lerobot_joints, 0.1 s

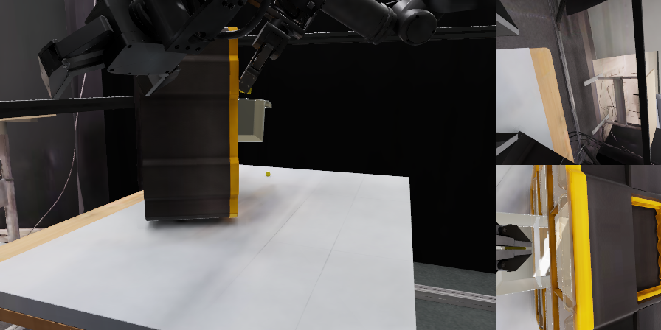R joints -4 -25 18 -128 -77 82 -52, 346 -90 231, 46 26 -85, 46 -89 -2, 4. L joints 30 15 19 -128 7 39 -28, 365 324 216, 79 -23 -57, -27 -96 1, 107. Camera 43 693 224, 35 -92 -19, -94 -35 0
{"right_j1.pos": -4.4, "right_j2.pos": -24.5, "right_j3.pos": 18.3, "right_j4.pos": -128.1, "right_j5.pos": -77.3, "right_j6.pos": 82.3, "right_j7.pos": -52.3, "right_grip.pos": 3, "left_j1.pos": 29.8, "left_j2.pos": 14.8, "left_j3.pos": 19.0, "left_j4.pos": -127.7, "left_j5.pos": 6.8, "left_j6.pos": 38.6, "left_j7.pos": -27.5, "left_grip.pos": 100}

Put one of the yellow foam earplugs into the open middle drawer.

{"right_j1.pos": -6.9, "right_j2.pos": -29.9, "right_j3.pos": 26.9, "right_j4.pos": -124.8, "right_j5.pos": -70.6, "right_j6.pos": 75.3, "right_j7.pos": -45.2, "right_grip.pos": 0, "left_j1.pos": 29.8, "left_j2.pos": 14.8, "left_j3.pos": 19.0, "left_j4.pos": -127.7, "left_j5.pos": 6.8, "left_j6.pos": 38.6, "left_j7.pos": -27.5, "left_grip.pos": 100}
